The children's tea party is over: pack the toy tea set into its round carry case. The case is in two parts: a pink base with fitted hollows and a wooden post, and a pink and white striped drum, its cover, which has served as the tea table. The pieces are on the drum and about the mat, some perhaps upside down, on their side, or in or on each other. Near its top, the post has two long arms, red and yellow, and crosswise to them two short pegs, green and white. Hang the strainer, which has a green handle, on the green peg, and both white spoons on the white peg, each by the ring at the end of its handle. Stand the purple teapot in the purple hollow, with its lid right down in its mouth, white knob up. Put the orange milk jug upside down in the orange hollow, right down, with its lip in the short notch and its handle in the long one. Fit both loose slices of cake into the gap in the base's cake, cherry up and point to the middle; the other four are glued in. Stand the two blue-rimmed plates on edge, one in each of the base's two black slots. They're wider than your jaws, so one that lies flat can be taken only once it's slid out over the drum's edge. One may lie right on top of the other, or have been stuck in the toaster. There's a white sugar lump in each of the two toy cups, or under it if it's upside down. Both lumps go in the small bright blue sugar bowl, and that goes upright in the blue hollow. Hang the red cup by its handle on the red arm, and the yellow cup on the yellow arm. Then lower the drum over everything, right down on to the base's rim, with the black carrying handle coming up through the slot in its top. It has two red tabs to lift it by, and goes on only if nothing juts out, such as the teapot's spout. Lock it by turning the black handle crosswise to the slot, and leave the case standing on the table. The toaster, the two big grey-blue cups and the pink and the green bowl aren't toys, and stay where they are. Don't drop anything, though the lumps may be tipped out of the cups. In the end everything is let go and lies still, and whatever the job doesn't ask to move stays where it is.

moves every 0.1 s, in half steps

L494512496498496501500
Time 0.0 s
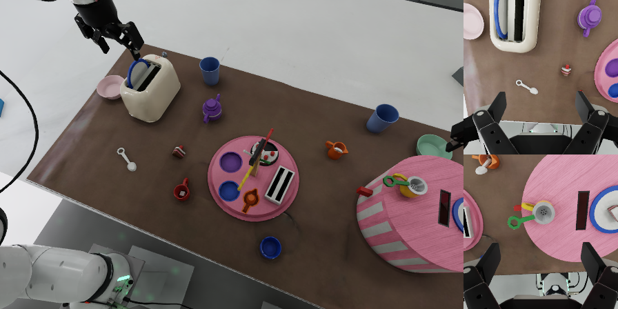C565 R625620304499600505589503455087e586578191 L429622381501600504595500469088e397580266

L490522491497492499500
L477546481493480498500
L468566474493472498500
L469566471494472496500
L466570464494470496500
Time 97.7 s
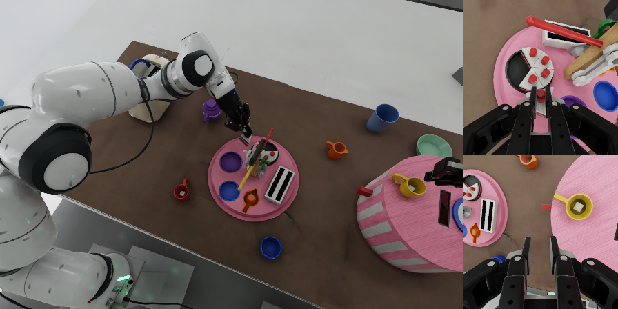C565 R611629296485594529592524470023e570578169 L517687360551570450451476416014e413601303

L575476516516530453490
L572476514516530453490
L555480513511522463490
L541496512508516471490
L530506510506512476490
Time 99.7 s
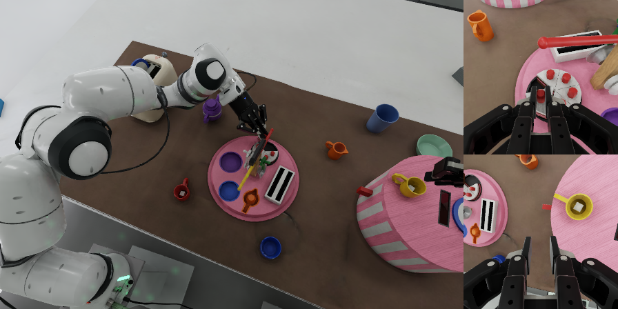C565 R611629296485594529592524470023e570578169 L531692361559559445432500427014e417611313

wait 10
L502500499
L504500500
L504502499
L504504499
L502506499
L502506499
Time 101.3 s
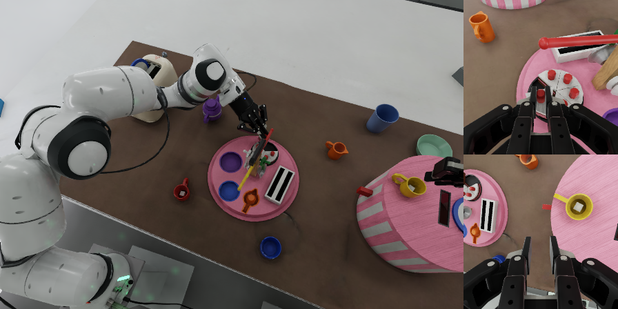C565 R611629296485594529592524470023e570578169 L531692361560559445432501427014e416611313

L503506501
L503508501
L503508501
L503508501
L503510501
L503510501
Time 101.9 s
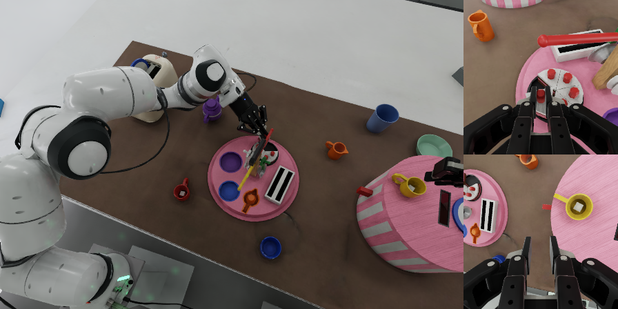C565 R611629296485594529592524470023e570578169 L531693360560559445432501427014e416611313

L504514499
L504516494
L503516492
L505516490
L505516491
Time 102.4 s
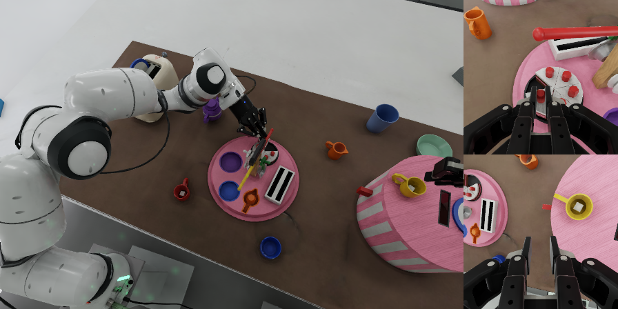C565 R611629296485594529592524470023e570578169 L531695359559559445432501427014e416611313

L506516493
L505518496
L504520499
L504522499
L504524500
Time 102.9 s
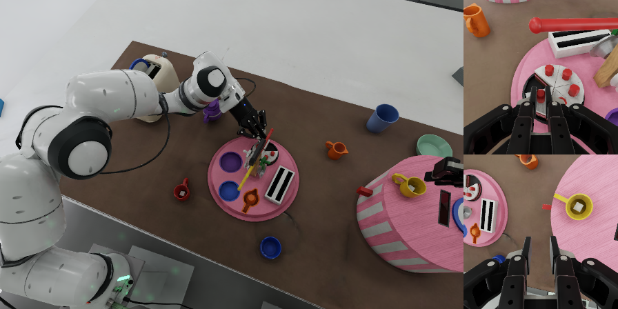C565 R611629296485594529592524470023e570578169 L531698359560559446432501426014e416611313

L504522500
L504520500
L504516500
L504510500
L504508500
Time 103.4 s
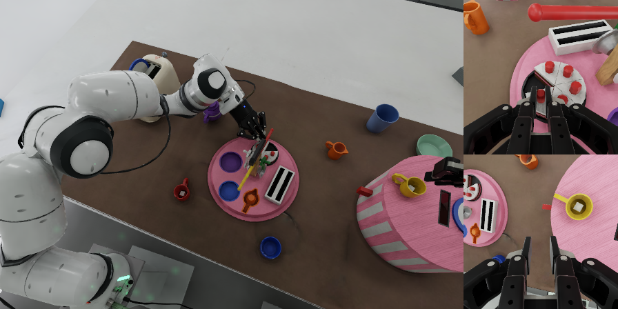C565 R611629296485594529592524470023e570578169 L531700359560559446432501426014e417612313

L504506500
L504506500
L504506500
L503506501
L503506501
L503506501
L503506501
L501506502
L498506501
L496506501
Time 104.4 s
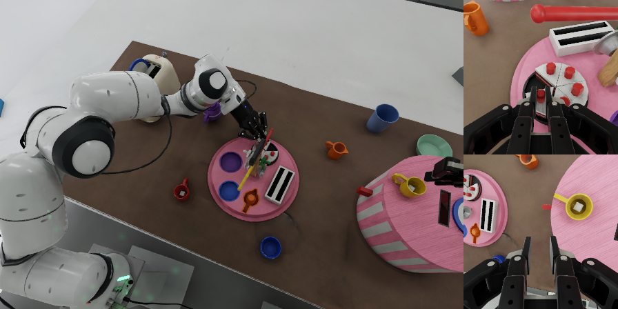C565 R611629296485594529592524470023e570578169 L532700358560558445432501427014e417613314

L496506501
L496506501
L496506501
L496506501501500502514
L496506501501500502507
L496506501501500502507
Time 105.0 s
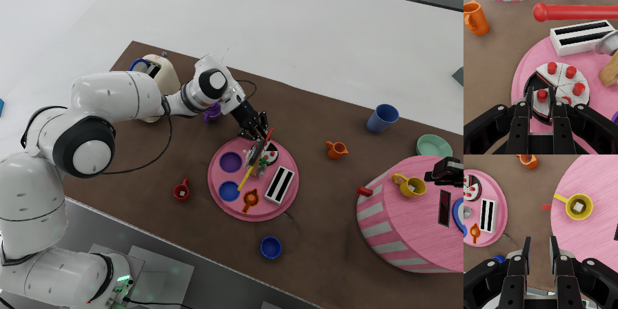C565 R611629296485594529592524470023e570578169 L532700359560558445432501426021e417613314

L496504500
L493498498
L494496500
L493496498
L493496498
L494496500
L494496500
L494496500
R512498497496502501500 L487490505
R522494496493506505500 L481484512
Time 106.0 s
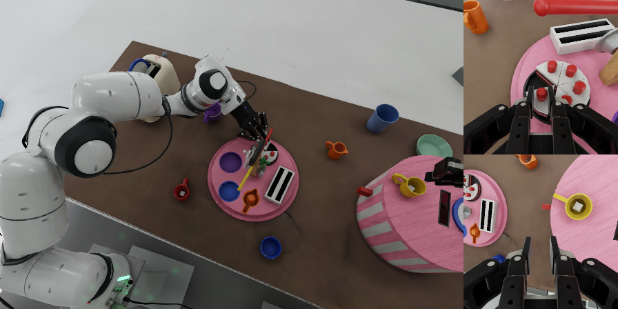C565 R611629296485594529592524470023e571578169 L532701359560558445432500427021e417613314

R548484492487512510500 L466468522501498502500
R572474491478518515500 L454454531499496503500
R571474500480516514500 L457454528
R583478508476518516500 L450448515496486506500
R591484512472520517500 L446448504493476509500
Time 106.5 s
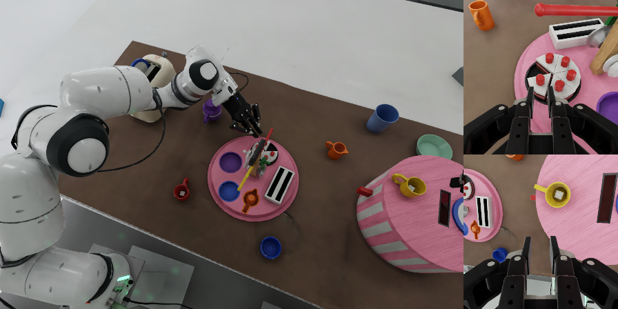C565 R621626291481596521587526458023e576577174 L524695365560559447434499425021e414610313

R584488512474518517500 L450454492491474510500
R591494512472520517513 L443448482490466513500
R595502508470522516513 L440444479489460511500
R587506507474520515512 L446452478491462510500
R589514508474520515500 L441452476490460513500
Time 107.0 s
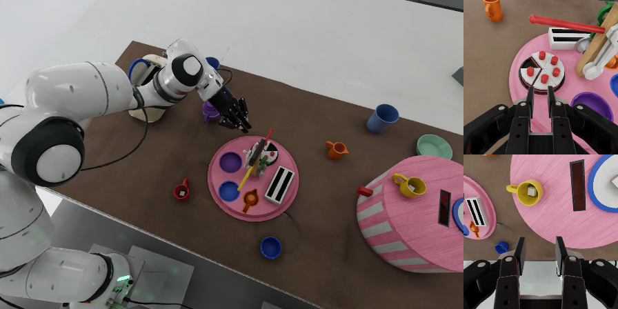C565 R636626289474596508578526443036e587578187 L514687364563562454447491415021e408600304

R593522506471520514500 L437452477490456513500
R584522506473518513500 L447458480489460511500
R584532506470520512500 L442456478489458511500
R586540505470520512500 L438454479490456513500
R578538506474518510500 L447460480491460510500
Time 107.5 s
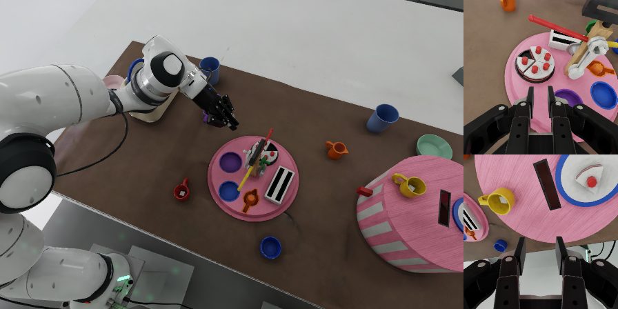C565 R649632286468594494568519429036e599582200 L503679363567565464467482407021e404590290

R578546506471518509500 L444458479492458512500
R579552503469520510500 L443458480492456512500
R571548504471518509500 L448462482491460510500
R575556505471518509500 L445460481491458510500
R578560501469520510500 L441460480489456511500
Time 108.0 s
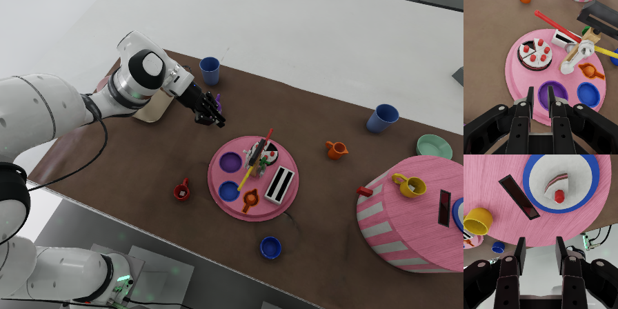C565 R660641284462591481558507419036e610590211 L493671361567570474489475404021e402583275

R572554502473518508500 L448466484491460510500
R549558500481512507500 L443460482491456510500
R527562498489508504500 L436456480490450513500
R512542497494504502500 L427450479488446513500
R506524498 L420448478489444515500
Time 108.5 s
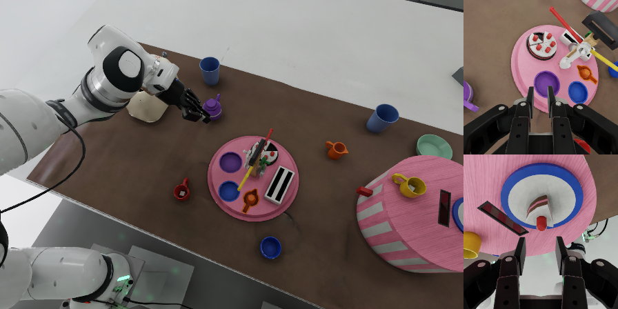C565 R667650284458587474552500415036e618597218 L482663360565575486516469406021e401580260

R504512499 L417448475490444517500
R504510499 L414450474488444520500
R504510499 L411454471489446521500
R504510499 L409456471487448522500
R502510499 L430474476491462516500
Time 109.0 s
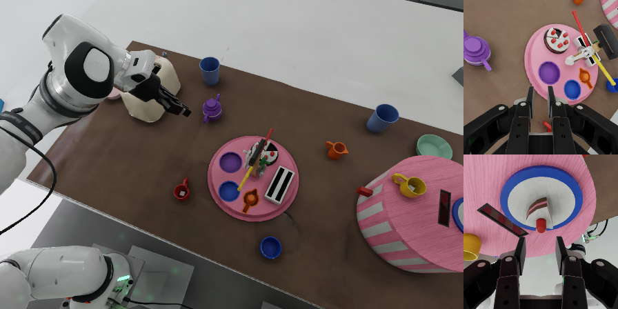C565 R667651284458587474552499414036e618597218 L467651358559581501548466419021e401580242

R501508497 L431474478491462516500
R501504497 L427474479488460518500
L441482482491466514500
L436474480491464516500
R498496501 L430468480490460517500
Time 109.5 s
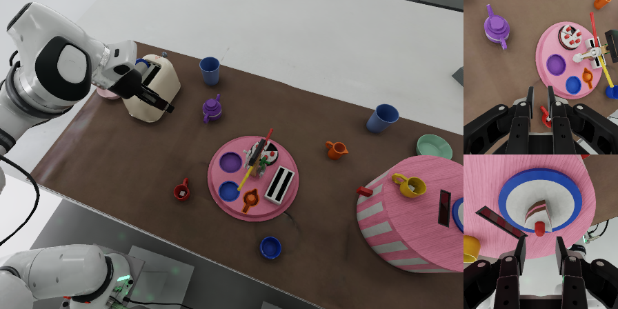C565 R667652284458587474551500414036e618597218 L456644356551585508566466433021e403582232

L441476482491466516500
L437468482491464516500
L436466484491462516500
L444470488491468514500
L448470488493470514500
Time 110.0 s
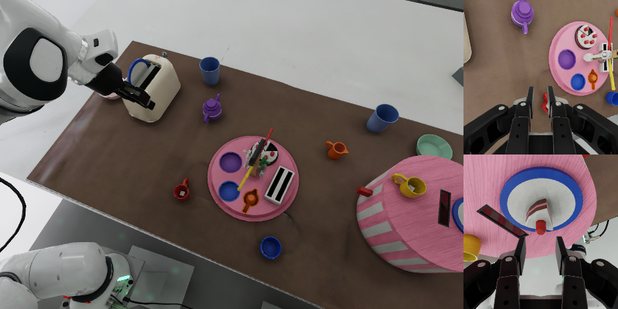C565 R667651284458587475552500414036e618597217 L445637354542590513581469450021e406584226

L453476490493472514500
L458478491492472512500
L462482491494476511500
L468486491495480510500
L478492494497486508500
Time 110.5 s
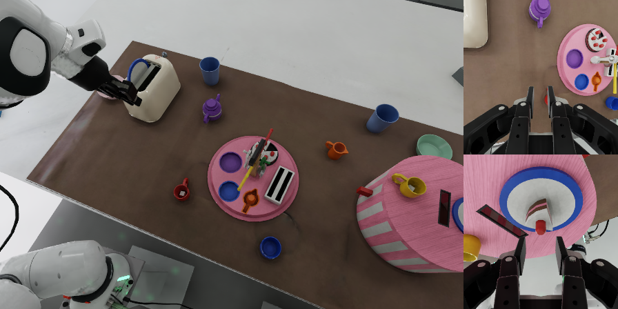C565 R667651284458587474552500414036e618597217 L438633353536592514588472462021e407585224

L483494494497486508500
L483496494497486508500
L483494494497486508500
L480492493497486508500
L480492493497486508500
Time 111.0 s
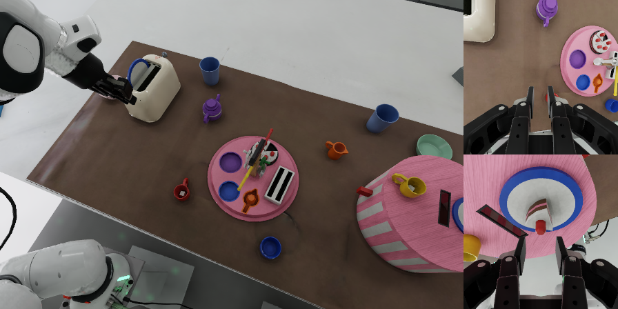C565 R667651284458587474552500414036e618597217 L435631352533593515591473468021e408586224

L484496493498490507500
L491500493500492504500
L493502494500494504500
L496504495500494504500
L496504495500494504500
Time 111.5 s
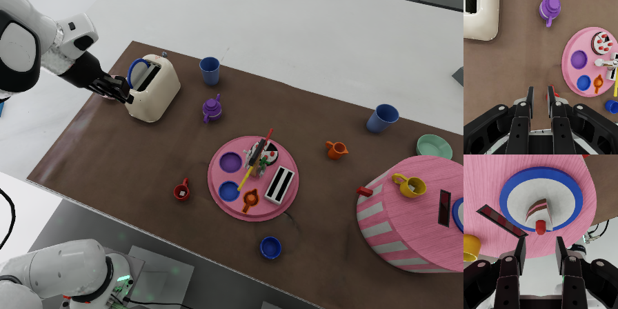C565 R667651284458587474552500414036e618597217 L434630352532594515592474470021e409586224

L496506495500494504500
L498506494
L499506496
L499506498
L499506498
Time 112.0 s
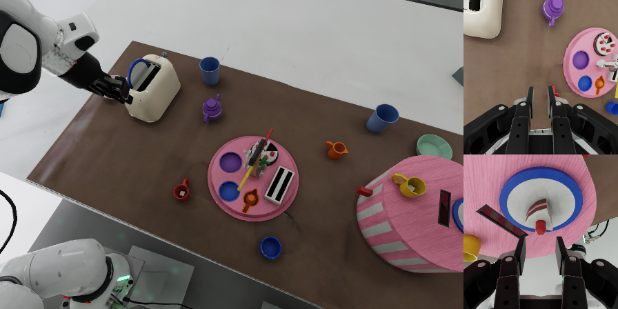C565 R667651284458587474552500414036e618597217 L434630352530594516593475472021e409586223

L499506498
L500504500
hold
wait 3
R495510498
R490518495
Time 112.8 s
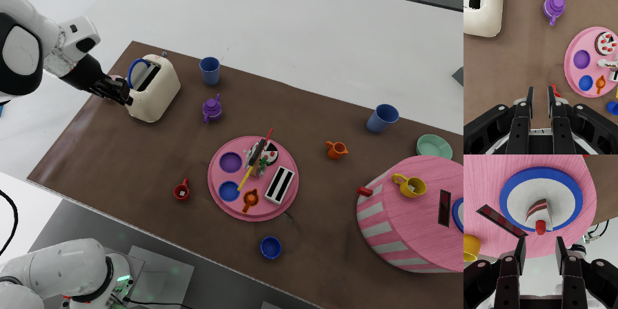C565 R667652284458587474552500414036e618597217 L434631351530594515593475472021e410587223

R486526493
R484526491
R481522490
R481516490
R482512492
